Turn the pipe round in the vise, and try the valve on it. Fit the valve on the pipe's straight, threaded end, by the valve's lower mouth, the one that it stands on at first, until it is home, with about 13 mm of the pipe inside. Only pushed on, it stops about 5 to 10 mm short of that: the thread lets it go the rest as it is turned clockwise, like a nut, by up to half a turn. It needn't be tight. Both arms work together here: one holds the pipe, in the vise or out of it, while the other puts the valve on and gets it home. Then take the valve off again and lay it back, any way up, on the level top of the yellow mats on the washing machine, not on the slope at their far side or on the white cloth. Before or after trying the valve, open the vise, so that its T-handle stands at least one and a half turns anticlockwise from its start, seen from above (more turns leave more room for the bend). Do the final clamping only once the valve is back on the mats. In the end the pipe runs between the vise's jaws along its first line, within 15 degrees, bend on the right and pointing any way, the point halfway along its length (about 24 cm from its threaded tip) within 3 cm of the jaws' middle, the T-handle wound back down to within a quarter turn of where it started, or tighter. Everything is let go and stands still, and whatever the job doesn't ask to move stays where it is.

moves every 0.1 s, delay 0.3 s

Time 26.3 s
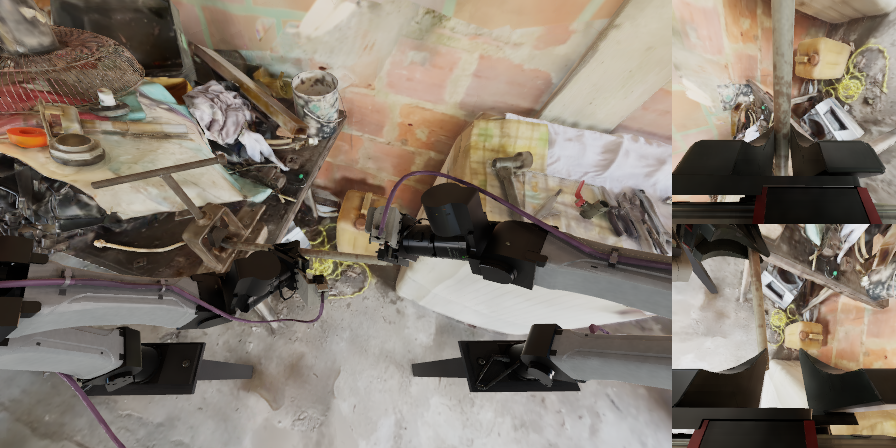C559 R529627322432560542521461590049 L476641317555545570494586449019

R566482551500523491500 L508498529502479501490
R569483546500522491500 L506499530502477502490
R573483539499522491500 L507499528503477502490
R575483534499522491500 L507498526503478501490
R577482528498522491500 L512498514503483501490
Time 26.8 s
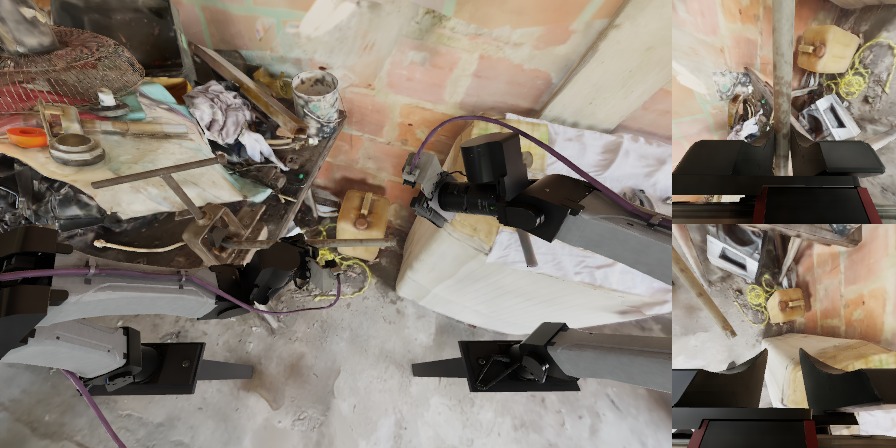C559 R556620341457568560545459579049 L480641324541547578502585447019

R579482522497522491500 L517499504503488502490
R581482514496522491500 L520499494504493503490
R581482509496522492500 L525499485504498503490
R581481501496521492500 L527499480503501503490
R581482495495521492500 L532497479503504502490
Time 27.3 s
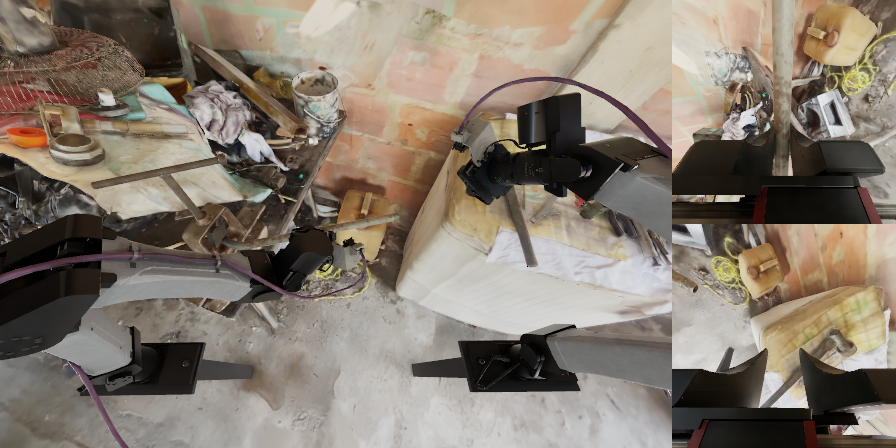C559 R588614347485575564564458564049 L485640329527547584512585449019

R579481487494521492500 L531495479503505501490
R578481482493521493500 L527496481503504502490
R575481475492522493500 L525496481503504502490
R574481470492522494500 L526496480504505502490
R571489475492518495500 L529492482502506501490
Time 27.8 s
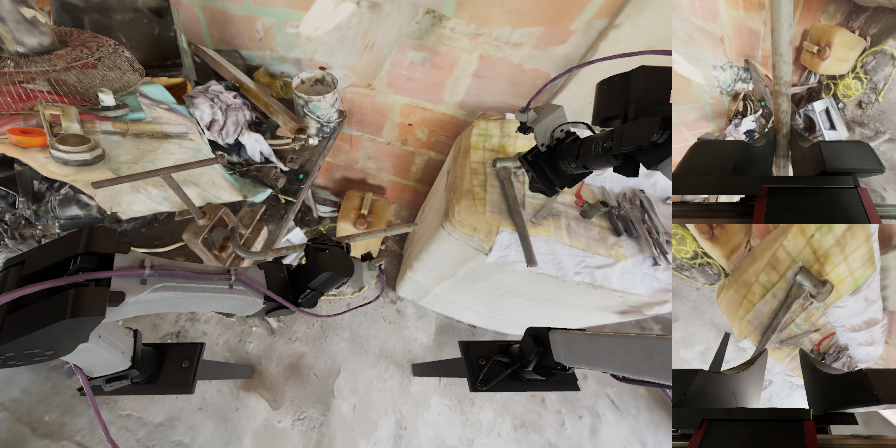C559 R616607342509581558577457548049 L495639321533546582510585449019

R570497483491515497500 L532489486501507500490
R565515501490509500500 L540481495496511498490
R561527516490504503500 L546475501492514496490
R551532522491500505500 L548476507489517494490
R543528524493498505500 L547478513487519492490
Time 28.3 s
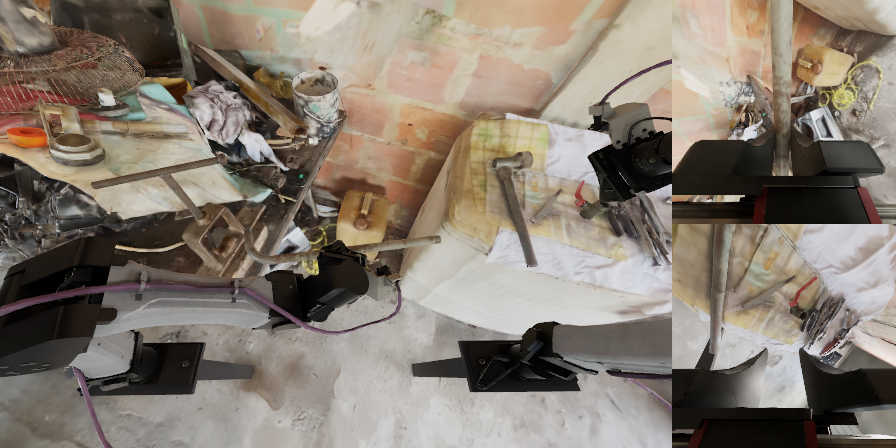C559 R644602330528586542586458529049 L504635315542545579508584447019

R530518520497497504500 L539488519485519492490
R521511514499497503500 L535497520484521493490
R513506508500498502500 L534504518483522493490
R509503505 L535505515482524492490
R506503504 L529505513483526490490
